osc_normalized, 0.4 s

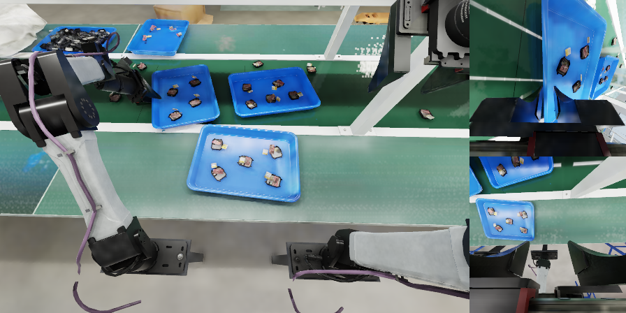R 269 -275 314, 48 0 -88, -3 -100 -2, 87. L 540 334 26, 60 -37 -70, 21 -78 59, 24. Camera -2 4 525, 49 2 -87, 3 -100 -1

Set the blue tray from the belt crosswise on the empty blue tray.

[0.000, 0.000, 0.000, 0.000, 0.000, 0.000, -1.00, 0.000, -0.003, -0.008, 0.000, 0.000, 0.000, 0.45]
